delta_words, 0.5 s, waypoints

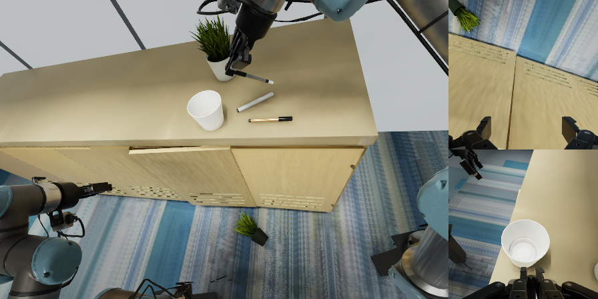R -79 356 487, -59 80 2, -3 -5 100, 12. L -587 548 267, -8 89 45, -98 1 -17, 88. Camera 1394, -22 82 54, 97 26 0

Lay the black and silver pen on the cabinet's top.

R right 114 down 137 away 16 tipnear 5 cw 12 tipright 36 close 12
